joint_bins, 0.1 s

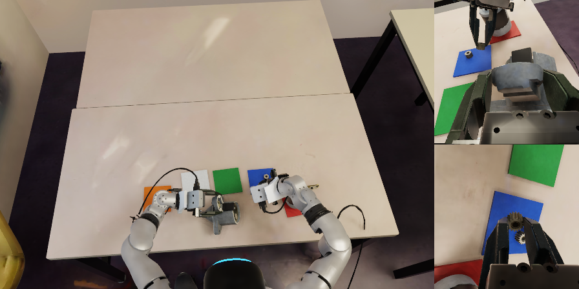R joints -65 -54 61 22 5 -3 51, 374 -123 62, 34 42 -84, 86 24 46, 16. L joints -74 45 -106 38 -87 -42 -62, 310 23 104, 2 -96 -28, -98 4 -20, 50. Camera -18 41 1085, 48 -2 -88, -5 -100 0

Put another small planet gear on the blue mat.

123 135 131 140 127 134 132 3 128 128 128 128 128 128 128 95
